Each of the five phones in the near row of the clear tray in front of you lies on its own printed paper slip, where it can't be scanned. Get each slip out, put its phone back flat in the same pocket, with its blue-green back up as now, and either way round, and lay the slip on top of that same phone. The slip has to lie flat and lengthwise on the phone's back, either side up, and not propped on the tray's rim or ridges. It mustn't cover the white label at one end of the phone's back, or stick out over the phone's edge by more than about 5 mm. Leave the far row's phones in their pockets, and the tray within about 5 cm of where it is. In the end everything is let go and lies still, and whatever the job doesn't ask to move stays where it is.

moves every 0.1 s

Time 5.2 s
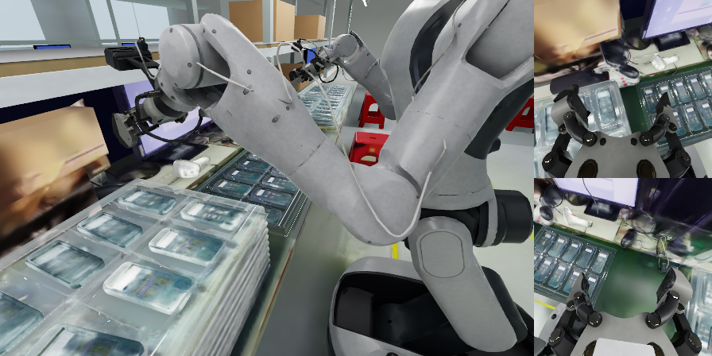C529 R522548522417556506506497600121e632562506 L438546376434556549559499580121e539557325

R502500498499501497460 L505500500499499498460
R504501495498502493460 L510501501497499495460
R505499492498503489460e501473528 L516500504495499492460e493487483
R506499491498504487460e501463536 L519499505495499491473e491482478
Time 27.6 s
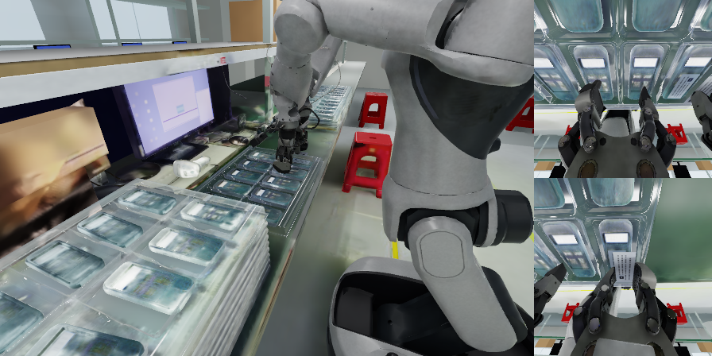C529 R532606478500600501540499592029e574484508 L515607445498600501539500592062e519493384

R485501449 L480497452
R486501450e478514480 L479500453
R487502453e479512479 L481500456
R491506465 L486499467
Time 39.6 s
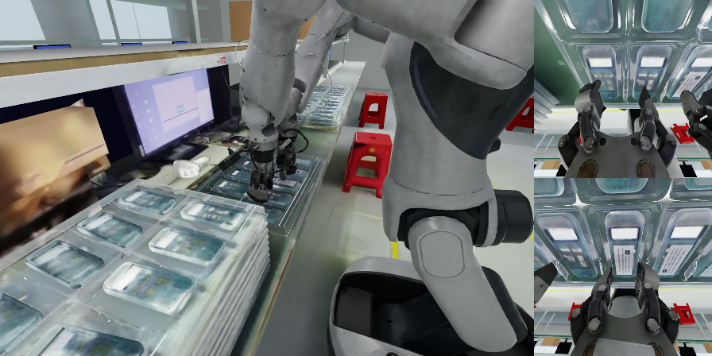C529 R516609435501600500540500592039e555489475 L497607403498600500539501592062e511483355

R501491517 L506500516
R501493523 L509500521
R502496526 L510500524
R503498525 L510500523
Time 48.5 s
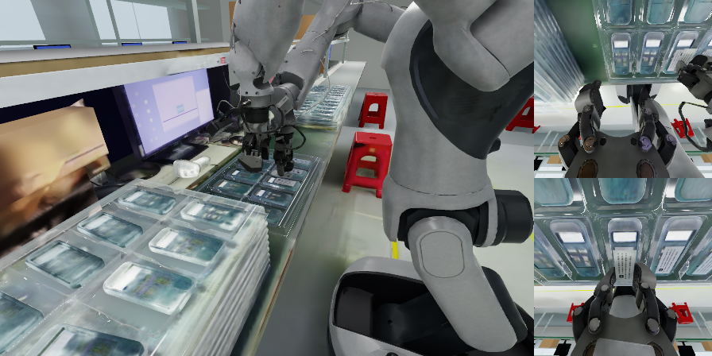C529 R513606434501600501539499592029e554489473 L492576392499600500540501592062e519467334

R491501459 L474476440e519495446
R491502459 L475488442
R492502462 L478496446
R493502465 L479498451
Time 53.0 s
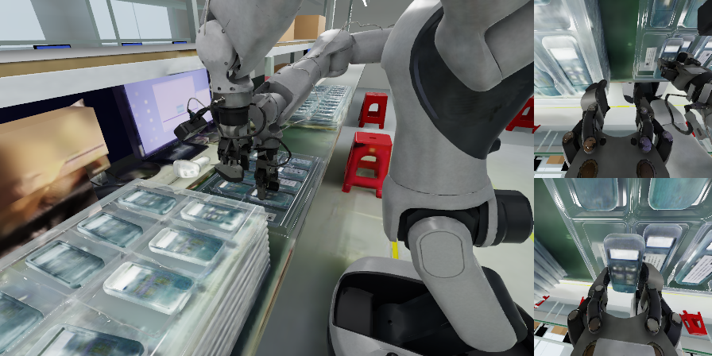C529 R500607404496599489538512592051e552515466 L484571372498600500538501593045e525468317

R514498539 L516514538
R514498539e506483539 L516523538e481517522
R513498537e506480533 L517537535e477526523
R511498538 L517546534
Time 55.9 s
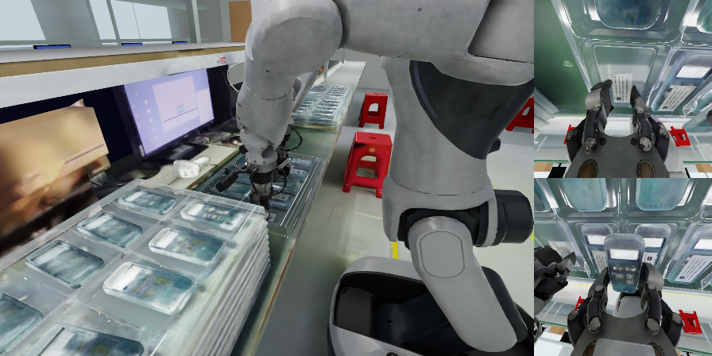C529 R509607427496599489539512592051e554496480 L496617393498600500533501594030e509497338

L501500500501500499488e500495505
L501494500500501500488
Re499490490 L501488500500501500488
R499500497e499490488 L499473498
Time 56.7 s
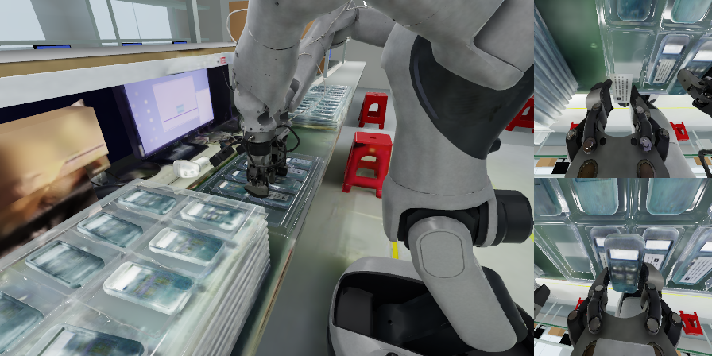C529 R506606423496599490539511592051e553495474 L495592388499600500535500594030e514480329

R490501468 L482435473
R488501462 L479448468500501502490e524478464
R487501460 L479459466e522488465
R486502459 L481476465501501500490
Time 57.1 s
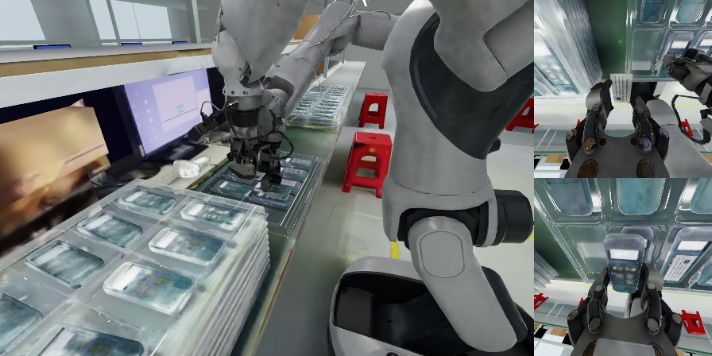C529 R501606410496599490539511591051e551500462 L487573376498600500538501593030e523471317

R486502459 L480487466
R487502463 L482496467500500500490
R489501466 L484498470
R492501475e502522482 L489499478
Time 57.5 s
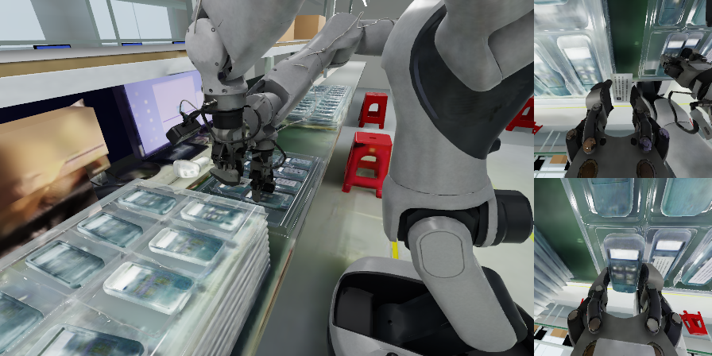C529 R496606398496599491539510592051e552508451 L481571364498600500539500592030e527471310

R496501480 L493500486500500500490
R500501488 L497500493e502505494
R502501492 L499500496e501505495
R501501496
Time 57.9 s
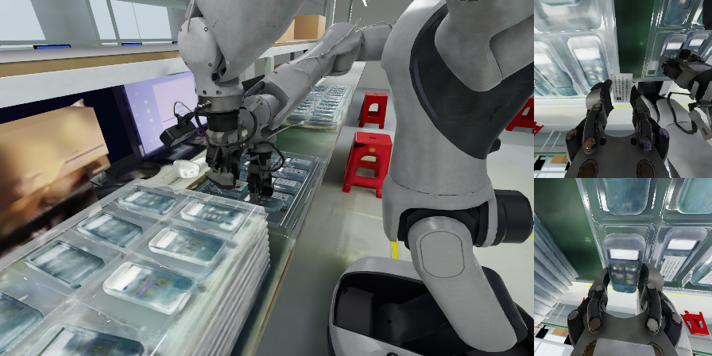C529 R495607394496599490539511591051e552513449 L480571361498600500539500592030e528472308

R501501497
R501500497
R501500497
R501500498
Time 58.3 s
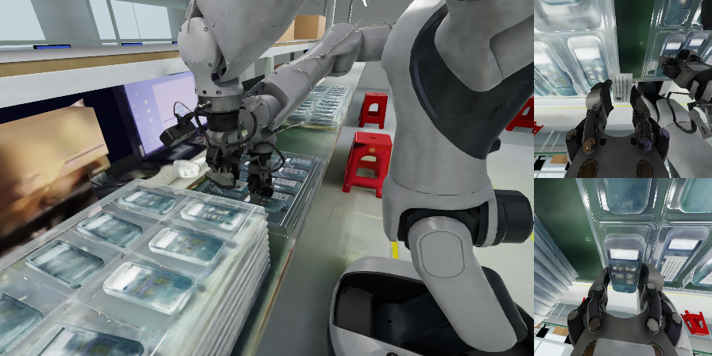C529 R495607394496599489539511591051e552513449 L480571361498600500539500592030e528472308

hold
hold
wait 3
R499512500
R500524500
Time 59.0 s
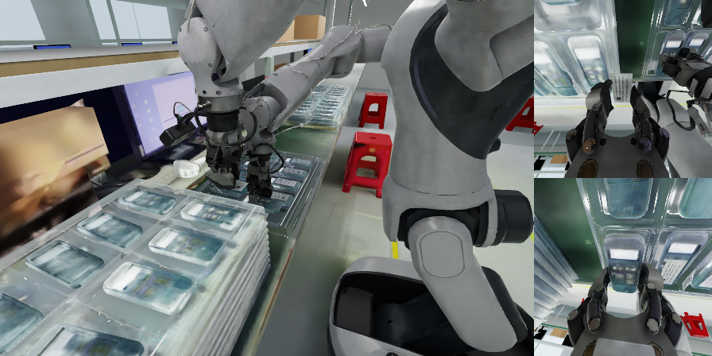C529 R494609395495599490538511592051e552515448 L480571361498600500539500592030e528472308

R504527498
R505522496
R503513497
R503507497
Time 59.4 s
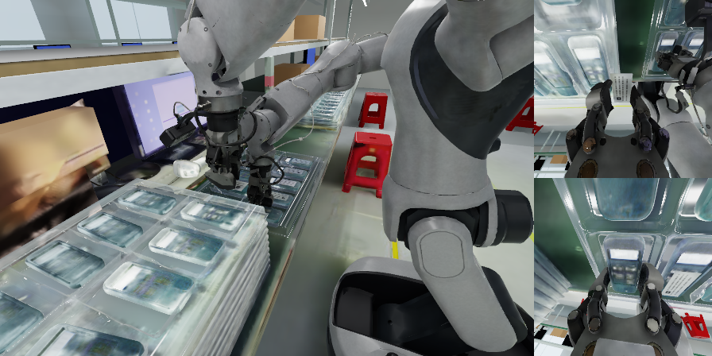C529 R494616394496599489538512592051e554523447 L480571361498600500539500592030e528472308

R502503499500500500514
R502502499500500500511
R502495501500500500509
R501488501
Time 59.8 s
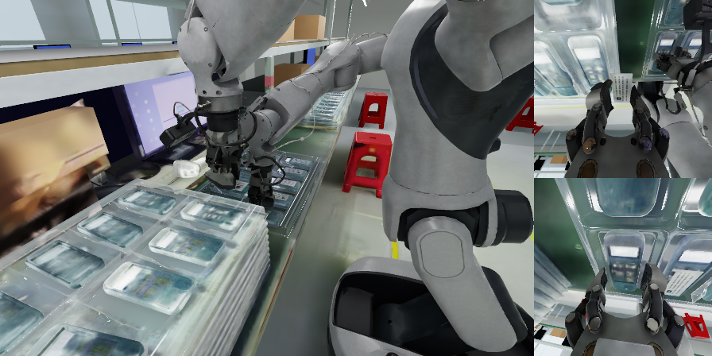C529 R495615393495599489538512592061e554523449 L480571361498600500539500592030e528472308

R501481505 L502500504
R502478509501501499500 L504500508
R506482519e494480525 L510500518
R509487526502500499500e495476529 L514500525
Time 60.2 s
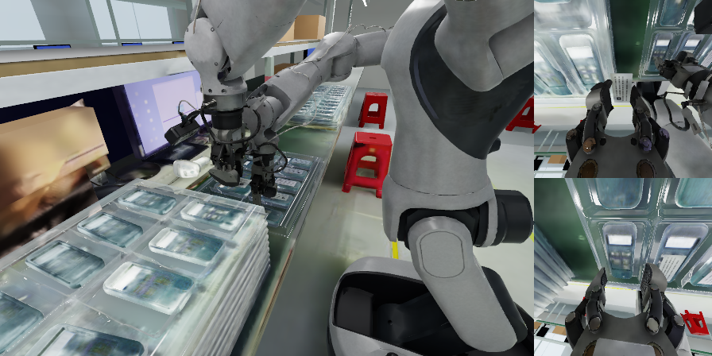C529 R498608397497599489539511591061e552517456 L482571365498600500538500592030e527472310

R512494538505500499500 L518502531
R513498540505500499500 L520505534
R515500540504500499500 L522515535
R516500540504500499500 L522523535e482514520
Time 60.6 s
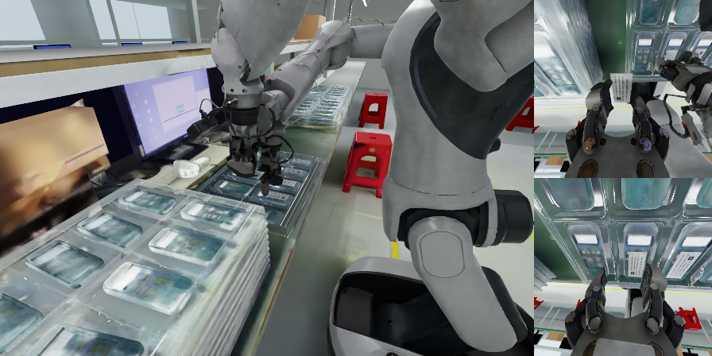C529 R503607411498600495539505592061e551510468 L489574379497600500538501592030e522473317

R515500539504500498500 L522536533e478523523
R514500536503501498500 L521545533
R511500529503501499500e503482514 L518552525
R509500523e502481507 L515554519
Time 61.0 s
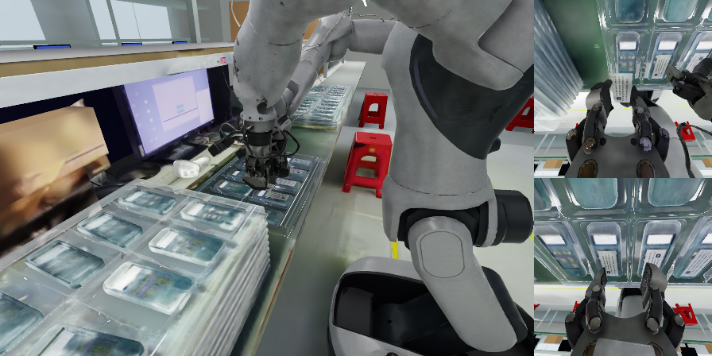C529 R508607423500600498539501592061e553504476 L495592390497600501539500592030e514483327

R504499517 L510556511
R503499511502500499500 L508556507
R501500505e499489493 L505540503
Re499486489 L504524501
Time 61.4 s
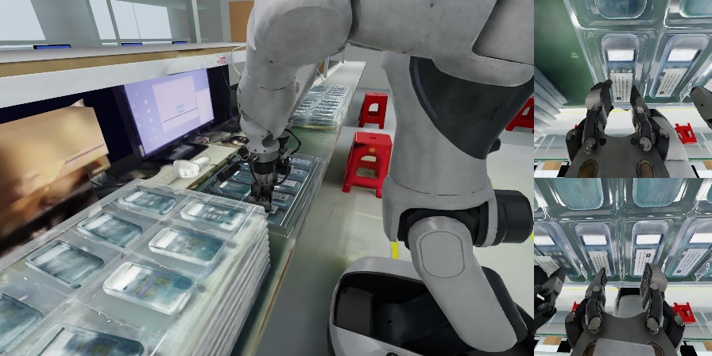C529 R510607427501600500539500592061e553500476 L497610392498600500539501592030e510495333

R498499502 L501512501
R499499502 L501509501
L501505502
Re500487488 L500502501
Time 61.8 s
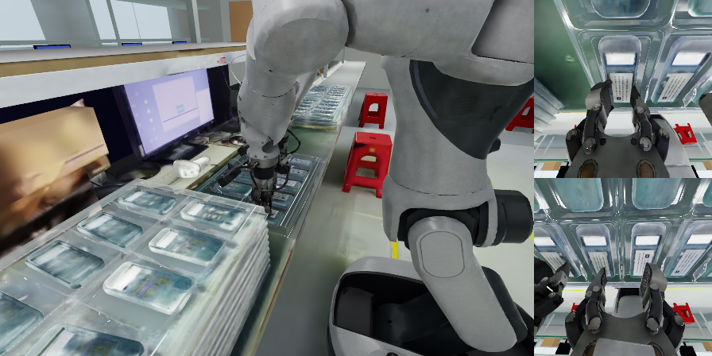C529 R510607427501600500540500592061e553498474 L497613392498600500539501592030e509497334

Re500485486 L500500501500501500514
R498499503 L500500501500501500512
L500493501500500500508
L500487501e501486501
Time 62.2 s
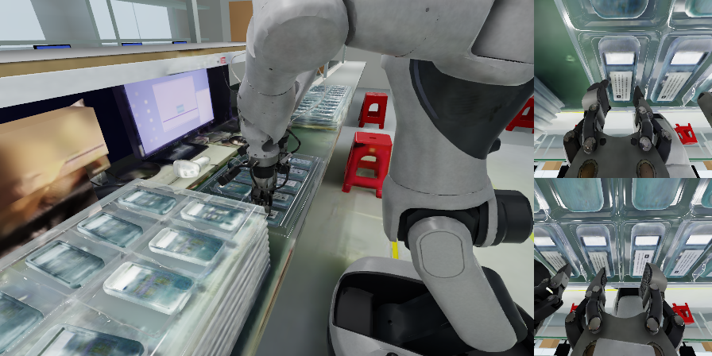C529 R509607427501600501539499592061e553494472 L498612393499600500539500592040e510495334

R502496504499500500505e502486495 L500478502500500500527e503480499
R503491509499500500505e504480498 L499473502500501501527
R506481520 L499457505500501501517
R509475526 L499443506
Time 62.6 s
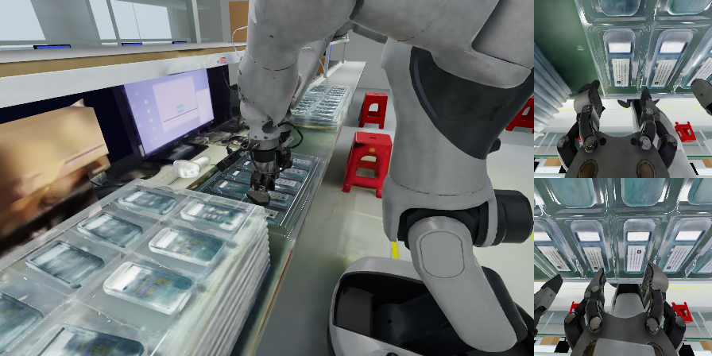C529 R512602431501600500538500592065e555488473 L498598393499600499539501592066e511487333

R510469532 L497450510
R510466534 L497466510
R510467533e521462513 L500480508
R509470530e521464509 L500486509
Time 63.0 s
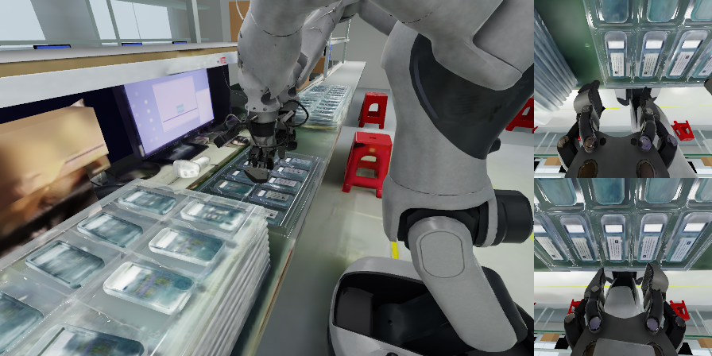C529 R517590443501600499538500592065e561476481 L497586397498600500539501592066e514479332

R507477524 L500493506
R504484518 L500497504e502490509
R502492509 L500499502e502491507
R500497504
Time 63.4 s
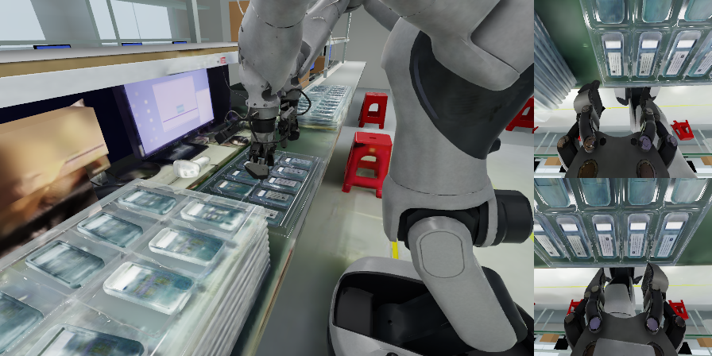C529 R518585449501600500539500592065e566470484 L497584398498600500539501592066e514477334

hold
hold
hold
hold
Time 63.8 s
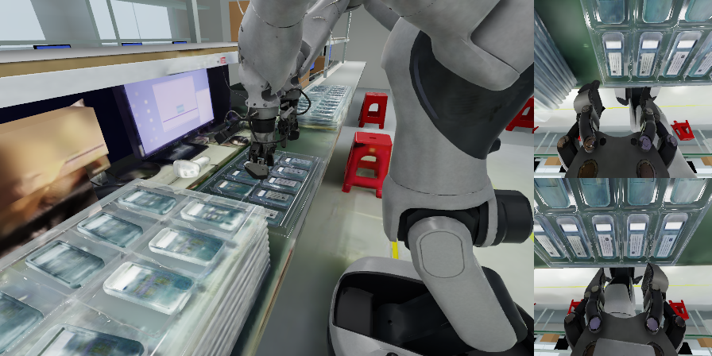C529 R518585449501600500539500592065e566469484 L497584398498600500540501592066e514477334

hold
hold
hold
hold
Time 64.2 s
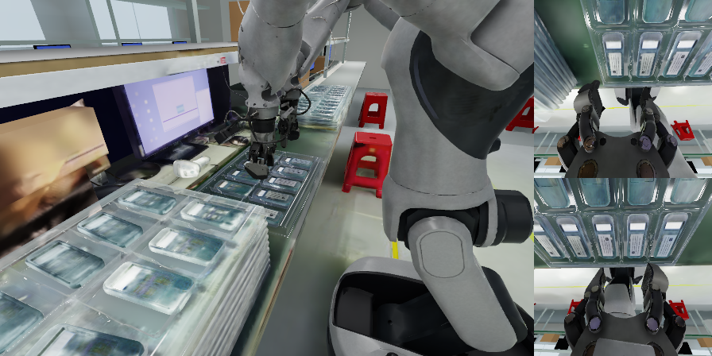C529 R518585449501600500539500592065e566469483 L497584398498600500540501592066e514477334

hold
hold
hold
hold
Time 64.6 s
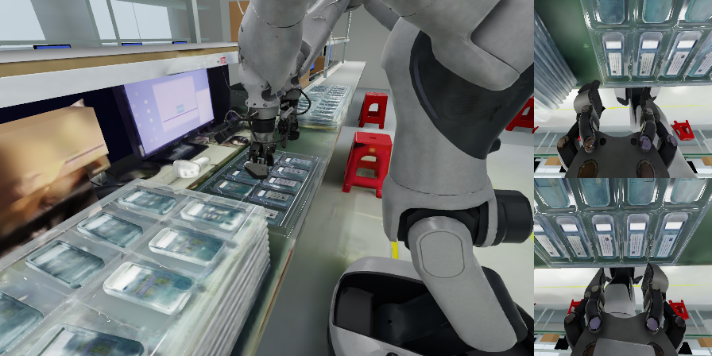C529 R518585449501600500539500592065e566469483 L497584398498600500540501592066e514477334

hold
hold
hold
hold
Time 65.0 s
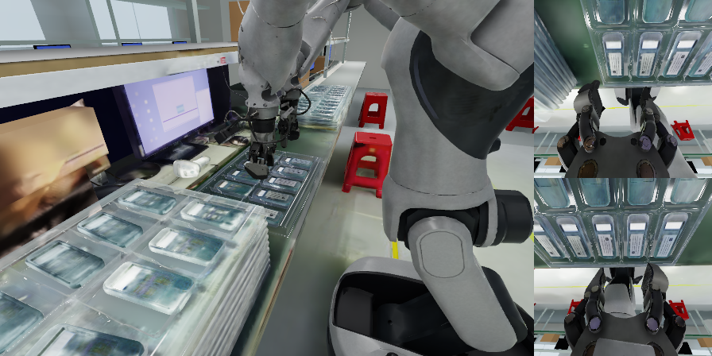C529 R518585449501600500539500592065e566469483 L497584398498600500540501592066e514477334

done
